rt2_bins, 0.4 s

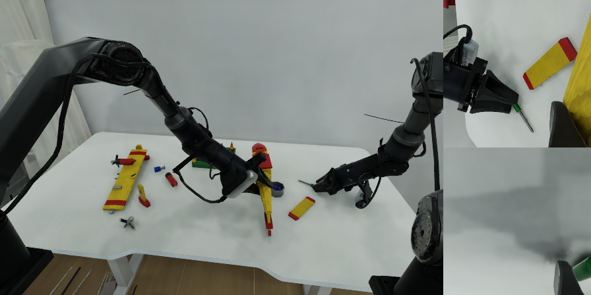R 423 -309 16, 36 55 -75, -85 53 -2, 29. L 301 -120 98, 3 -79 -61, -5 61 -79, 30. Camera -175 -57 511, 85 9 -52, 11 -99 0

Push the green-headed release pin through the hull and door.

0 128 128 128 128 128 128 255 128 128 128 128 128 128 255
